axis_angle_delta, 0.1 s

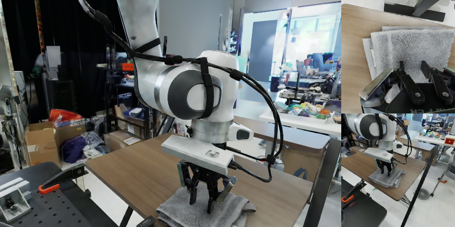R 531 -93 33, -8 3 -100, -20 98 4, 42. Camera 186 -344 373, 67 69 -27, 72 -70 0

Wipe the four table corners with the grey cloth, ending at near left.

position: 1.5 -4.2 -1.2; rotation: -0.17 -0.10 -0.98 7.7; gripper: 4.2
